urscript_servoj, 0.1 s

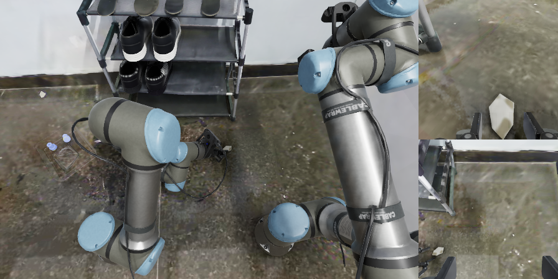R joints -81 -61 -95 -87 87 6, 381 -395 506, 47 1 -88, 3 -100 1, 88. L joints -114 -122 -139 35 67 23, 388 -129 38, 42 -64 -64, -83 -55 0, 47. Camera -183 -45 993, 55 -2 -84, -4 -100 0
servoj([-1.4200, -1.0649, -1.6599, -1.5267, 1.5240, 0.1018]) # right
rq_move(0) # right
servoj([-1.9848, -2.1278, -2.4241, 0.6060, 1.1683, 0.3965]) # left
rq_move(118) # left

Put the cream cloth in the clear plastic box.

servoj([-2.0063, -2.1789, -2.3853, 0.6292, 1.1868, 0.3794]) # left
rq_move(124) # left
